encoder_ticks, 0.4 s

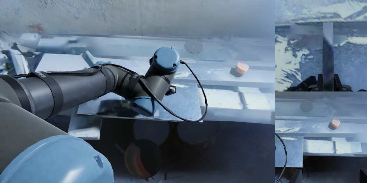R joints -73 -55 -111 -78 82 16, 379 -360 421, 47 -1 -88, -1 -100 1, 88. L joints -115 -113 -110 -37 96 -22, 503 -51 60, 24 0 -97, -4 -100 -2, 19. Camera 73 -2 762, 53 4 -85, 5 -100 -2
1220,1419,787,1157,2984,2226,88,735,768,800,1629,3146,1793,19

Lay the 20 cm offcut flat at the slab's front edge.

1220,1419,787,1157,2984,2226,88,735,762,795,1641,3146,1794,33
